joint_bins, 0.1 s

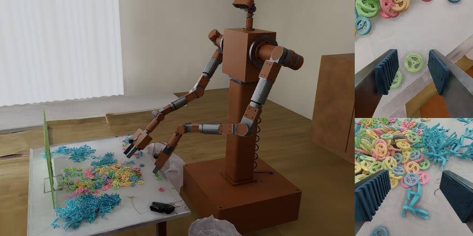R joints 132 -107 -76 -29 -22 21 8, 695 -83 62, 74 13 -66, 6 -99 -13, 59. L joints -114 -88 146 -67 -14 52 -15, 575 105 36, 38 -30 -88, -61 -79 1, 37. Camera 1023 1679 930, -32 -88 -34, -94 34 0

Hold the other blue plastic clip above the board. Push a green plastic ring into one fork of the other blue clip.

128 128 128 128 128 128 128 173 128 128 128 128 128 128 128 107
